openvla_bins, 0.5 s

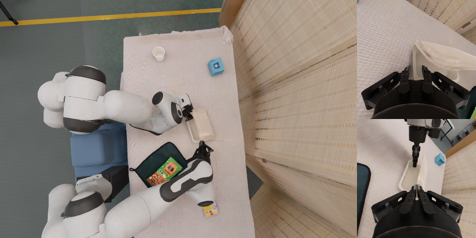R 131 139 989, 5 -66 75, 72 -49 -48, 3. L 75 -32 1102, 53 20 82, 29 87 -40, 35. Camera 1140, 1 -7 -100

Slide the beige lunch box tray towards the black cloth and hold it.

128 128 128 128 128 128 0 128 128 130 128 127 126 0
